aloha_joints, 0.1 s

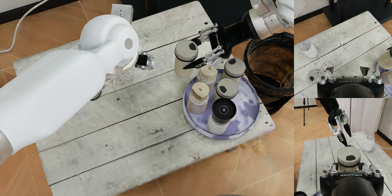R joints -13 35 -25 85 40 -22 -57, 554 -133 493, 23 78 -58, 96 -28 0, 51. L joints -34 -64 80 -87 -132 41 -35, 599 -8 479, 37 -26 -89, -52 -85 3, 73. Camera 123 156 1265, 42 -18 -89, -39 -92 0
[-0.600, -1.110, 1.391, -1.511, -2.312, 0.717, -0.602, 0.72, -0.227, 0.614, -0.437, 1.475, 0.701, -0.380, -0.986, 0.50]

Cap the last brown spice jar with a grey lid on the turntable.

[-0.655, -1.116, 1.488, -1.486, -2.263, 0.717, -0.495, 0.73, -0.231, 0.547, -0.411, 1.535, 0.729, -0.397, -0.992, 0.10]
